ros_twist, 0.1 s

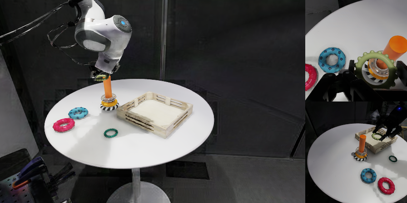R 564 280 215, 6 68 -73, 100 -8 1, 68. Camera 171 -472 510, 62 63 -47, 71 -70 2

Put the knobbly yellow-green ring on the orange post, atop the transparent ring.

twist: {linear: {x: 0.074, y: 0.091, z: 0.014}, angular: {x: -0.01, y: -0.01, z: 0.21}}
gripper: {position: 0.028}
